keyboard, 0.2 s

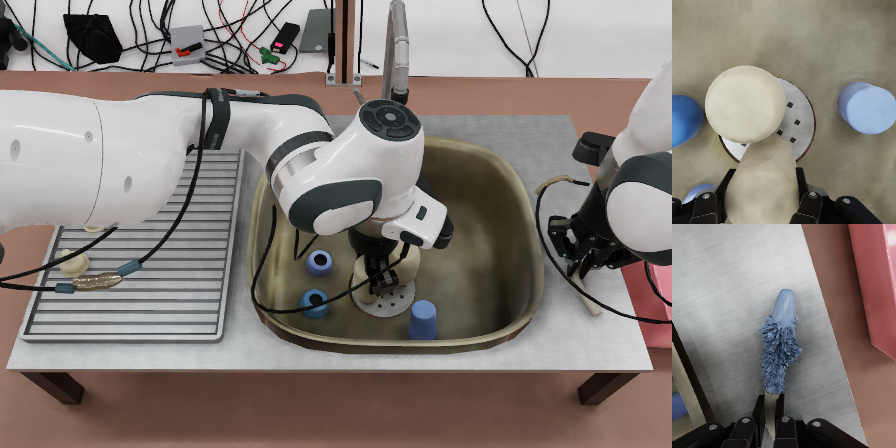R 342 687 391, -1 100 -5, 95 0 -30, 13. L 52 789 436, -1 100 0, 33 0 -94, 52. Camera 873, 0 83 56, 100 0 0

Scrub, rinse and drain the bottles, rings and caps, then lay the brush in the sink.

R> x13 L> x40
